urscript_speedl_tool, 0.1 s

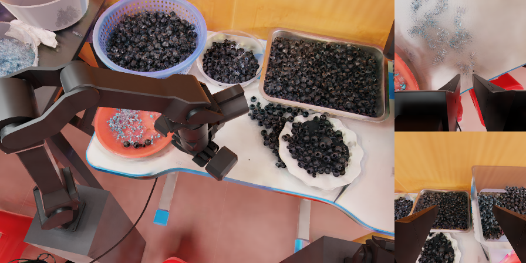R 397 414 400, 18 61 77, 98 -2 -21, 86. L -1 689 315, 5 100 6, 76 0 -66, 18. Camera 712, 0 88 48, 100 0 0

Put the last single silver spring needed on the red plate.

speedl(in_tool([0.000, 0.000, 0.000, 0.00, 0.00, 0.00]), a=5) # right
rq_move(0) # right
speedl(in_tool([0.004, 0.005, 0.046, 0.00, 0.00, 0.00]), a=5) # left
rq_move(200) # left
